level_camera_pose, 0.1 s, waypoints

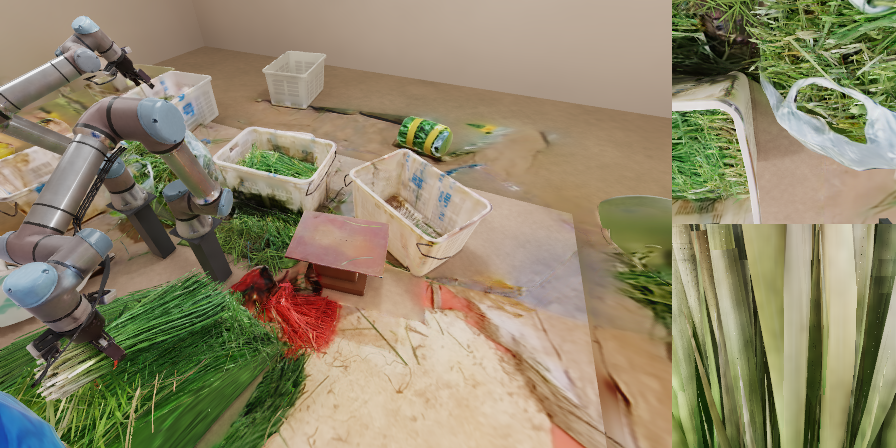R -588 778 302, 0 100 -3, -85 1 52, 78. L -914 531 1454, 19 89 42, -91 0 41, 87. Camera 1350, 0 71 70, 100 0 0
R353694326500600497415501552078 L272633613519589542409500541087

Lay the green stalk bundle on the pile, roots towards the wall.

R347696325499600498412500547038
